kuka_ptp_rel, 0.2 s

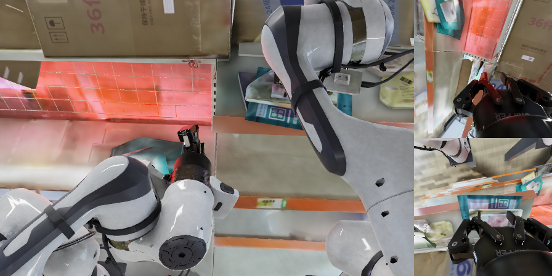R joints -10 -52 26 -127 17 88 16, 286 -173 480, 15 -2 -99, 14 99 0, 74. L joints -31 -75 -52 -164 16 134 -6, 213 55 404, 93 3 -36, 33 31 89, 43. Camera -336 -5 1086, 63 4 -78, 7 -100 0

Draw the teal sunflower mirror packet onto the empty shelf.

R: PTP_REL {A1 -0.02, A2 -0.30, A3 -0.28, A4 -0.19, A5 0.04, A6 -0.08, A7 -0.26}
L: PTP_REL {A1 4.47, A2 0.76, A3 -5.54, A4 0.77, A5 3.57, A6 9.04, A7 -0.99}
